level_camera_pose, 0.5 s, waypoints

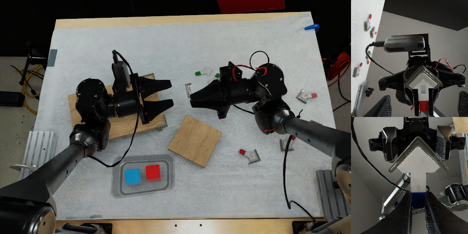R 34 632 283, -98 -2 -22, 5 95 -31, 12. L -35 645 305, 97 2 25, -6 -95 31, 59. Camera 837, -2 93 36, 100 2 0
R509658321402498478505595469012 L491661326597502525494405531059

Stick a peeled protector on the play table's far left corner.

R509658321402498478505595469000 L502661330597502525494406533060
